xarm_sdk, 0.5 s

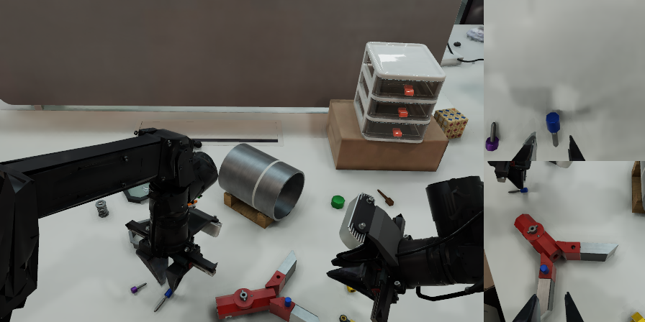R 294 -136 130, 35 72 -60, 90 -43 0, 19. L 336 123 35, -15 10 -98, -53 -85 0, 23. Camera -43 1 606, 77 0 -63, 0 -100 0
right.set_servo_cartesian([294.4, -135.9, 130.3, 179.9, -53.1, 64.5])
right.set_gripper_position(183)
left.set_servo_cartesian([335.7, 123.4, 35.2, -179.9, 10.5, -32.0])
left.set_gripper_position(220)

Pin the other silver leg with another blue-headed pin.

right.set_servo_cartesian([294.4, -135.9, 130.2, 180.0, -53.1, 64.3])
right.set_gripper_position(192)
left.set_servo_cartesian([336.0, 123.7, 13.8, -179.9, 9.5, -31.7])
left.set_gripper_position(226)
